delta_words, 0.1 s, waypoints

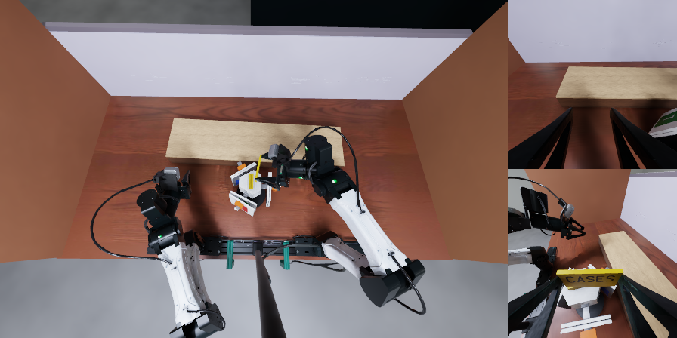R 35 598 220, -92 37 16, 20 7 98, 79. L -256 687 229, 4 37 93, 100 0 -5, 49. Camera 896, 1 94 34, 100 -1 0

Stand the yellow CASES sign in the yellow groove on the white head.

R left 15 up 3 near 26 tipaway 4 ccw 7 tipleft 2 close 14 L away 1 tipaway 0 open 1
